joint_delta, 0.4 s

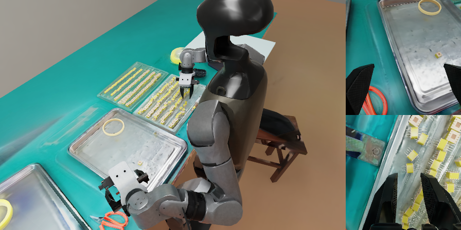R joints -36 -57 36 16 -6 -12 82, 221 -195 51, -20 31 -93, 92 39 -6, 25. L joints 25 22 52 -35 -10 41 -70, 165 277 132, 76 -31 -58, -34 -94 5, 82. Camera -101 438 714, 35 -57 -74, -85 -53 0

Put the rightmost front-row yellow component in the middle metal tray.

R466530570568498473454496
